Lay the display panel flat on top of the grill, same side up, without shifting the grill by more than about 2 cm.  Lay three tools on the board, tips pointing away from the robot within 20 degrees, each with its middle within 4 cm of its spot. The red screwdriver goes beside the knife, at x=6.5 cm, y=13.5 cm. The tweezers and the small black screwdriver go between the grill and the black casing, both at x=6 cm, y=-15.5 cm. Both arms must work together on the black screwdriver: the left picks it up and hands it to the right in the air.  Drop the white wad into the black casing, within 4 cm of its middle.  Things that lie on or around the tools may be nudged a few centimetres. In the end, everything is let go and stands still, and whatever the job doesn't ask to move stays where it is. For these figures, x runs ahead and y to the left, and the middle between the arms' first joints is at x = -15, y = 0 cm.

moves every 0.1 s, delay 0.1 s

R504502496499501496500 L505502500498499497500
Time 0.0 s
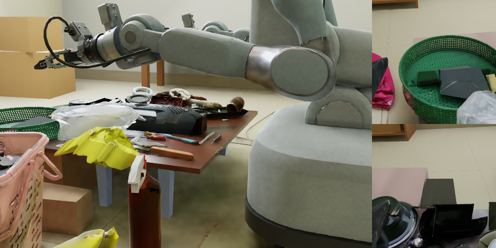C514 R451532607407528523523499597102e608523567 L413528507416527548550500587101e556524433

R507504493498502492500 L509504501497498494500
R511503487496502488500e500498512 L516504503496498490500e493498491
R513503484495503485500e500494535 L520505503494497487500e488499490
R514500482496503484500 L521502504493497487500
R514501480496502484500 L522501507494497487500
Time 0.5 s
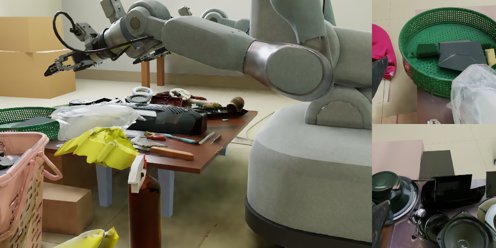C514 R457535602415547524529501596102e607520576 L419532507420544541545498589101e551522429

R520506480496502480500e474451611 L525509502490498485500e407457426
R524508477496502479500e463456586 L530511504489498483500e414460454
R528504477496502479500e461465561 L531507502489498483500e426468478
R529502477496501480500e464477537 L530503503491498484500e442479497
R527498478496500484500 L526497504493499487500
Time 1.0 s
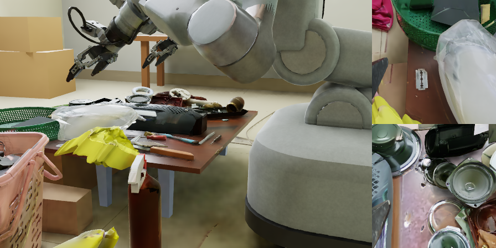C514 R468539592437575522534501594102e596504614 L432537508435570529538498592101e518508407

R527498479496500487500 L524497503494499489500
R520498483497500491500e483491511 L518496503496500492500e475493508
R520498484497500491500e473456541 L518496502497500492500e454466492
R526499485497500489500 L520496499496499491500
R528497486499500489500 L520494498494500492500
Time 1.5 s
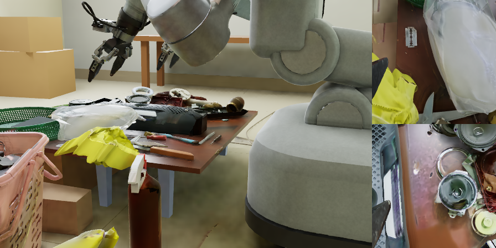C514 R482540581456589515535501594102e584494625 L445537509451584521536497593101e500499409

R529498482498500489500e469443531 L522494498494500492500e443429497
R530497484498499490500 L523492497495500492500
R530498484497499490500 L524492497495501492500
R518499490498500494500e486473509 L514494498497501495500e480466505
R516498492499500494500e487478506 L512494498497501496500
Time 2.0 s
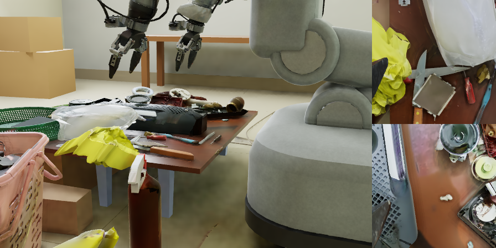C514 R497540572474596509535500594102e571471638 L457535508466593514535499594101e476471408

R522499488498500493500 L519496497497500493500
R521499487498499493500 L519495499498500494500
R518499489498499494500e490486503 L514495499498500495500e489479506
R511499494499500496500 L510497500498500497500e490480506
R509499494499500497500 L506497500499500498500
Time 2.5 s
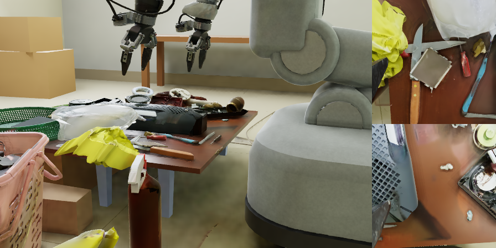C514 R507539567485599506535500594102e566464640 L466533507476597510535499594101e471461411

R508500494499500497500e492487502 L507498499499500497500
R507500495e492483503 L507498500e494484504
R506499497500500498500 L505498500499500498500e493479505
R507499496 L505498499
R506500497499500498500 L504498500499500499500
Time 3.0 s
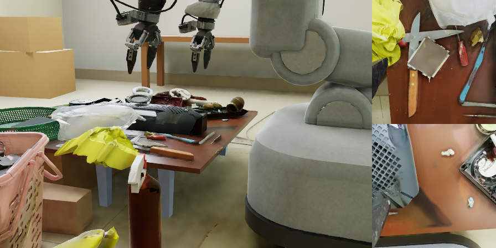C514 R510539564489599505535499594102e563459640 L469533507480598508535499594101e468455412

R507500496e494483502 L506499500499500498500e495485504
R504500498499500498500e492479502 L504499500e495481504
hold
hold
hold
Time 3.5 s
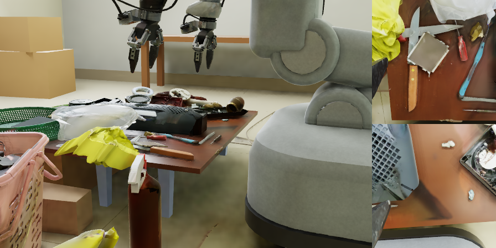C514 R513539563492600503535500594102e561454641 L471532507482598507535500594101e467449414

hold
R496503489500500499487
R491506479500500499487
R489509472499500498472
R489511470499500497479e453500483
R492508480500500497486e464491487
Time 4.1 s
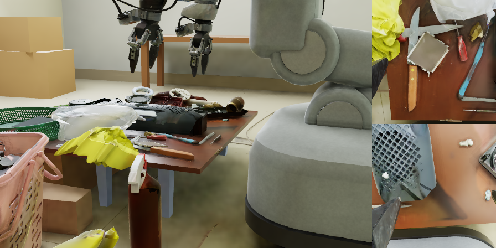C514 R509542554494600502535500594080e548457636 L471532507482598507535500594101e466449414

R489507481500500498478
R487509475500501498481
R491508479499501499486
R493510484500501498478e478498487
R493512484500501498481e478497486
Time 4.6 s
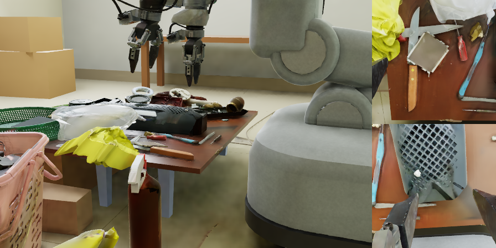C514 R505546543497600501535500594051e532458628 L471532507482598507535500594101e466449414

R492512485500500499487
R494510490
R497510493500500499486
R498510495500500499487
R499509497500501499490
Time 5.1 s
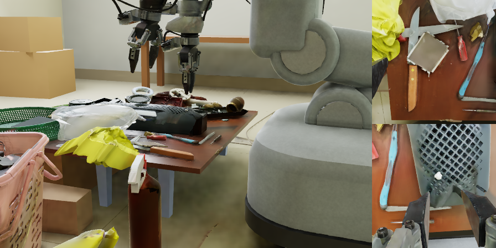C514 R502550537499600501534500594028e525459623 L471532507482598507535500594101e466449414

R500508497e495498497
R500508497e495497497
R499507498
R498507498
R499505499
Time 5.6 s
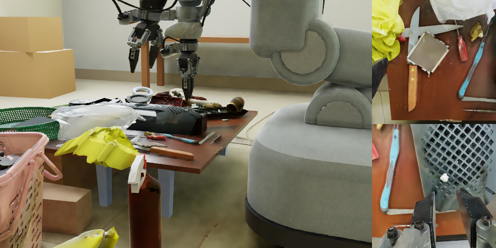C514 R501554535500600501535499594022e523459621 L471532507482598507535500594101e466449414

R500503500
hold
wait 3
R500503501502500498500
R499506502505500497500
R499505502505500498500
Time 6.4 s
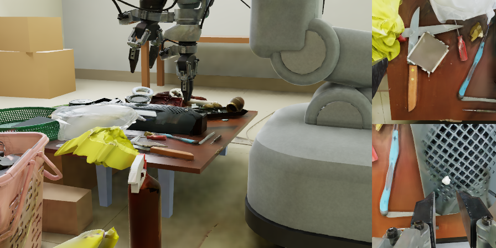C514 R501556535501600503535497594022e521460619 L471532507482598507535500594101e466449414

R499505502505500498500
R499506502505500498500
R499505501503500499500
R501506502
R501506503e496496497
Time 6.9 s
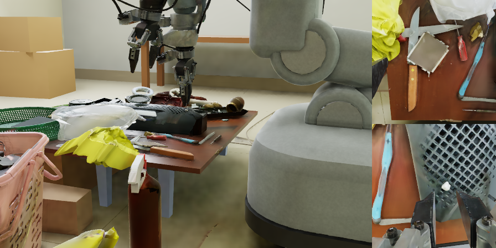C514 R500558535503600509534490593022e517461615 L471532507482598507535500594101e466449414

R501507502e496495497
R499505502
R499504502
R499504501
R500504500
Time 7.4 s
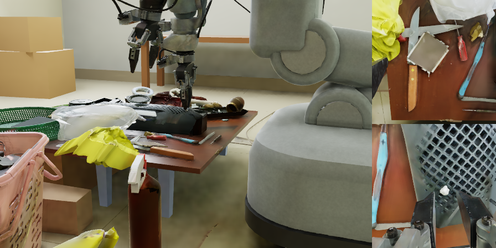C514 R501561536503599510534490593022e516460614 L471532507482598507535500594101e466449414

R500504500
R500503500
R500503500
R501503500
R500504500
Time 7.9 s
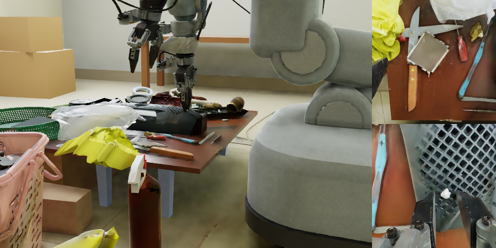C514 R500562536503599510534490593022e516461614 L471532507482598507535500594101e466449414

R500500500
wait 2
R500498500
R500497500
R500498500
R500499501500500500494
R500501501500500500494
R500500501500500500486
R500500501500500500489
R500500501500500500494
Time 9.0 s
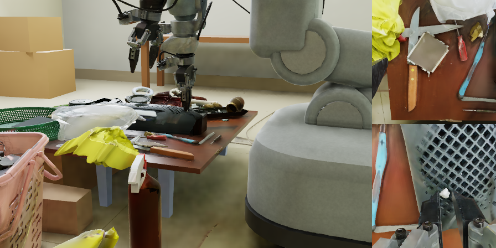C514 R501562536503599509534490593011e516461614 L471532507482598507535500594101e466449414

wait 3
R500496500
R500492500
R499484500
R499479500
R498485500
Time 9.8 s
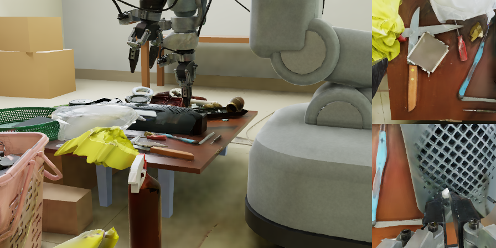C514 R501559536504599509534490593008e516459615 L471532507482598507535500594101e466449414

R499494500
hold
hold
R505499512 L509506502500501500500
R512498523 L518512505
R516499530 L522513504499507498491
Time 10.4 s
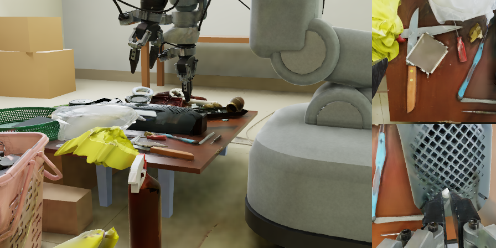C514 R502556539503599509535490593008e519457618 L472533508481598507535500594101e466449415

R518499531498500501500 L517510503499511498491e495489507
R519499532 L512508503499512499493e495485506
R520498532 L511507501499512499492
R519498530498499500500 L512507502499512499494
R518499531 L512508502499512499495
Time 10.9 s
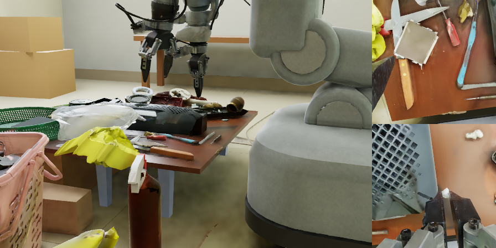C514 R511556555503600507535492593008e536453631 L480538510485598509552500586090e464447419

R512499520 L510506501499508499500e496490507
R512500519499500501500 L510506500499508499493e496487507
R514501526 L509505502499511499493
R520502533498501500500 L512507502499512499495
R512501519 L507505502499507500500
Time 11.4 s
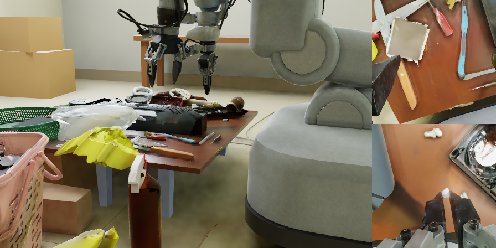C514 R517556567501600506535494594008e553449639 L484541511489599510565500576082e462445421

R511506519 L509506501499508499493
R513511523498499501500 L512507502499511499493e496494509
R518515531 L513509502499512499495e495493512
R513510519 L507505500499508500500
R511515516499501500500 L508505500499508499493
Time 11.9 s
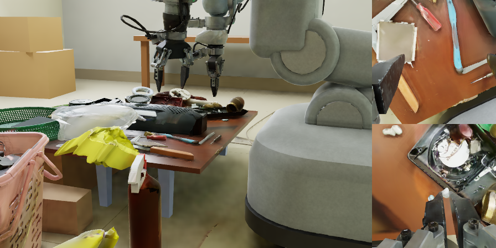C514 R524560580501600503535497594008e574446643 L490544513492599511577500563075e460444426

R511522518 L511507503499512499494
R516524522499501499500 L512508503498512499495e495496515
R512521518 L515510502498514499492e494495519
R511520517 L515511503498517500493
R507513510500501499519 L517512503497518499489
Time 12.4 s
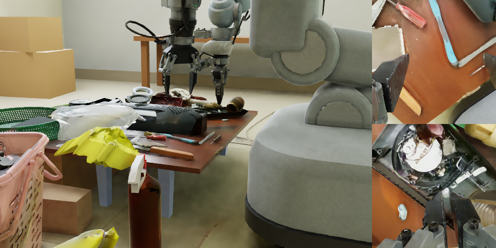C514 R528570589499600501535499594008e583446643 L496548514495599510589500545065e458442433

R504505504500501499519 L518512504497518499492
R500490499500500500514 L518513504498518499489e493490532
R500480499 L519513503498518499492e494486536
R497470504 L514511501497517501489
R495465509 L514511502497516500492
